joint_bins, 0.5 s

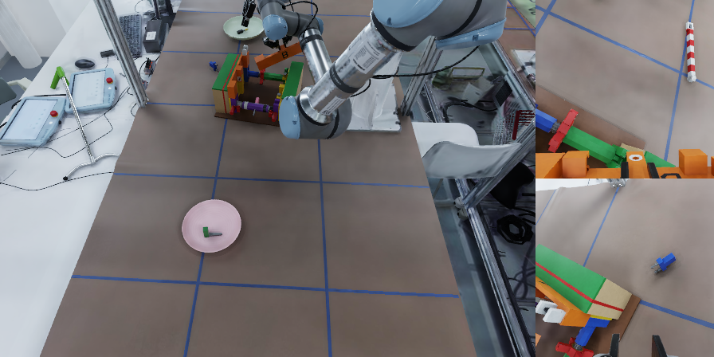R joints 56 -79 100 -39 127 -305, 542 -324 210, 28 49 -82, 30 -86 -41, 34. L joints -30 -150 -86 -95 -129 -6, 369 -133 219, -21 -34 -92, -91 -27 31, 21. Camera 377 1112 1026, 3 -58 -82, -100 -4 0

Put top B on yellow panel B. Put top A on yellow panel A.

131 144 118 104 132 139 100 128 132 117 144 136 108 1
